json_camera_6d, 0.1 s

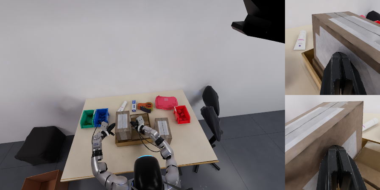R -89 219 940, -79 -27 55, 61 -35 71, 0. L -220 230 930, 55 -47 69, 84 29 -46, 0. Camera 1015, -2 -70 -71
{"right": {"position": [-0.089, 0.219, 0.940], "rotation": [-0.001, -0.895, -0.446, 0.615, -0.353, 0.705], "gripper": 0.000}, "left": {"position": [-0.220, 0.230, 0.930], "rotation": [-0.020, -0.831, -0.556, 0.837, 0.291, -0.464], "gripper": 0.000}}

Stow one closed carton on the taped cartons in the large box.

{"right": {"position": [-0.103, 0.223, 0.935], "rotation": [-0.007, -0.879, -0.476, 0.586, -0.390, 0.711], "gripper": 0.000}, "left": {"position": [-0.211, 0.231, 0.933], "rotation": [-0.022, -0.817, -0.576, 0.814, 0.320, -0.485], "gripper": 0.000}}
